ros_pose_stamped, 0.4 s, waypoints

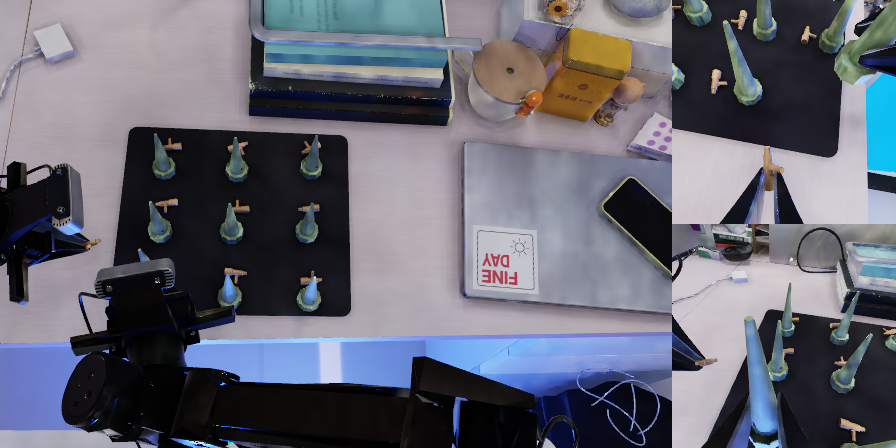R 242 124 98, 92 17 -35, 20 -98 6, 17. L 289 218 62, 7 -68 -73, -98 -19 8, 7. Camera 1 4 849, 38 -11 -92, -1 -99 11
right_pose: {position: {x: 0.2419, y: 0.1242, z: 0.0984}, orientation: {x: -0.817, y: -0.099, z: -0.567, w: 0.033}}
right_gripper: {position: 0.0169}
left_pose: {position: {x: 0.2892, y: 0.2183, z: 0.0620}, orientation: {x: 0.726, y: -0.582, z: 0.258, w: 0.261}}
left_gripper: {position: 0.0067}

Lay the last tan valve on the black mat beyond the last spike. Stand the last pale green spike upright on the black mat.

right_pose: {position: {x: 0.2422, y: 0.1297, z: 0.0475}, orientation: {x: -0.807, y: -0.071, z: -0.585, w: 0.043}}
right_gripper: {position: 0.0015}
left_pose: {position: {x: 0.2818, y: 0.2097, z: 0.0623}, orientation: {x: 0.653, y: -0.630, z: 0.301, w: 0.293}}
left_gripper: {position: 0.0000}
